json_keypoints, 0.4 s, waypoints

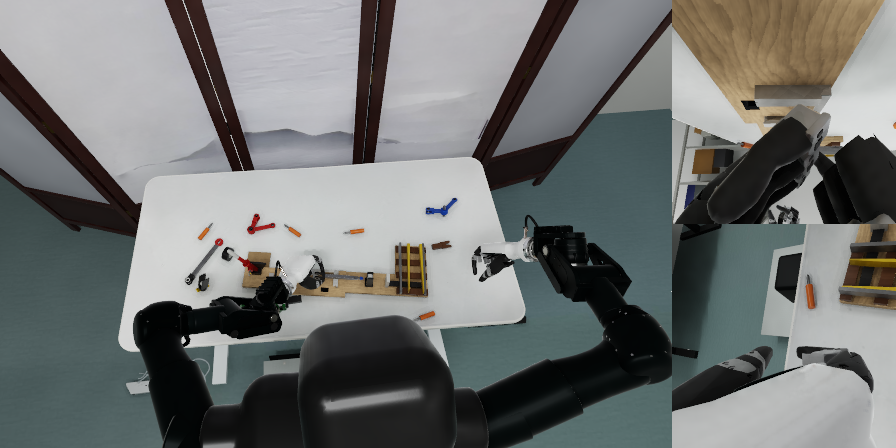R 329 -374 171, -48 50 -72, 87 16 -46, 20, tips -18 142 185, -14 179 189, -25 143 149, -46 148 144, -68 151 138. L 402 23 51, -7 -78 -62, 99 -11 1, 16, tips 45 122 189, 45 179 195, 49 130 149, 69 135 140, 89 138 130. Camera -7 12 1143, 47 -3 -88, -7 -100 0
{"right": {"points": [386.5, -434.3, 257.5, 312.0, -377.5, 179.9, 346.8, -371.1, 161.4], "thumb": [-17.8, 141.7, 184.5], "index": [-13.6, 178.8, 188.7], "middle": [-25.0, 142.7, 149.3], "ring": [-46.4, 147.6, 143.6], "little": [-67.7, 150.8, 138.2]}, "left": {"points": [411.3, 116.8, 125.3, 420.2, 21.4, 50.8, 384.8, 25.2, 50.3], "thumb": [44.5, 121.6, 188.9], "index": [45.4, 179.1, 194.5], "middle": [49.4, 130.4, 148.5], "ring": [69.4, 134.5, 140.3], "little": [89.4, 138.0, 129.5]}}

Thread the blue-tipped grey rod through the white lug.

{"right": {"points": [387.0, -434.8, 257.8, 309.5, -378.7, 181.7, 350.4, -371.1, 160.1], "thumb": [-17.8, 142.2, 184.3], "index": [-13.7, 178.2, 188.6]}, "left": {"points": [410.3, 112.0, 129.3, 411.5, 17.4, 54.7, 391.7, 19.6, 54.4], "index": [45.4, 179.0, 194.6]}}
